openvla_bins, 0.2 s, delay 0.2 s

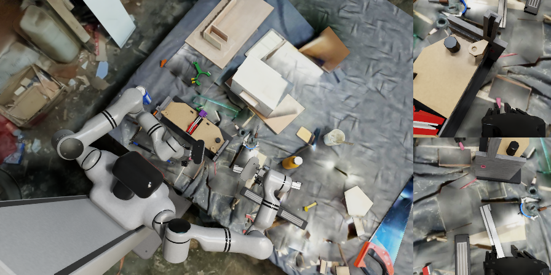R 237 163 1233, -1 5 100, 53 -85 5, 39. L -85 95 1282, 14 19 97, -15 97 -17, 19. Camera 1321, 0 -17 -98

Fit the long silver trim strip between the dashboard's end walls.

131 130 131 125 128 119 157 128 128 128 128 128 128 78
